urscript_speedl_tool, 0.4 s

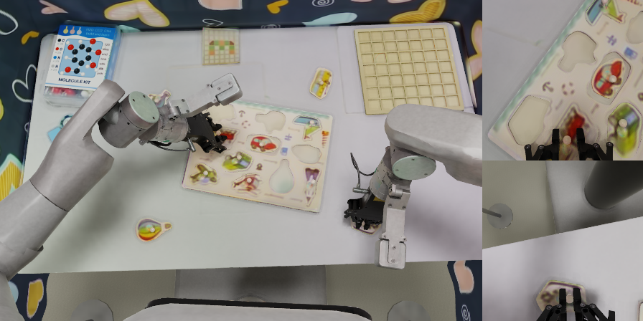R 236 821 104, -5 94 -33, -99 0 15, 8. L -60 818 296, 50 84 22, 42 -1 -91, 21. Camera 839, -1 96 28, 100 1 0

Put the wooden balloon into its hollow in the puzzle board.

speedl(in_tool([0.012, 0.016, -0.069, -0.11, 0.01, 0.34]), a=5) # right
rq_move(255) # right
speedl(in_tool([0.017, 0.009, -0.050, -0.17, -0.16, 0.27]), a=5) # left
rq_move(173) # left
